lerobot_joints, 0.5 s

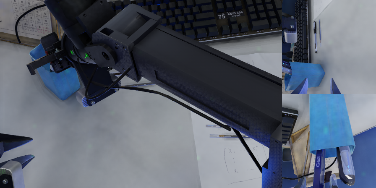R joints 47 137 127 -31 6 -168, 449 170 143, 55 49 -68, -58 81 11, 28. L joints 7 57 22 -9 46 101, 261 217 118, 58 -67 -47, -61 2 -79, 26. Camera -5 0 715, 52 5 -85, 1 -100 -6
{"right_j1.pos": 46.7, "right_j2.pos": 137.3, "right_j3.pos": 127.1, "right_j4.pos": -30.5, "right_j5.pos": 6.3, "right_j6.pos": -168.1, "right_grip.pos": 31, "left_j1.pos": 6.8, "left_j2.pos": 56.5, "left_j3.pos": 21.5, "left_j4.pos": -9.2, "left_j5.pos": 46.0, "left_j6.pos": 100.8, "left_grip.pos": 29}

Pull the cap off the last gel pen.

{"right_j1.pos": 44.4, "right_j2.pos": 131.8, "right_j3.pos": 123.8, "right_j4.pos": -34.6, "right_j5.pos": 2.6, "right_j6.pos": -158.3, "right_grip.pos": 32, "left_j1.pos": 6.5, "left_j2.pos": 56.6, "left_j3.pos": 21.5, "left_j4.pos": -8.9, "left_j5.pos": 45.5, "left_j6.pos": 100.3, "left_grip.pos": 29}
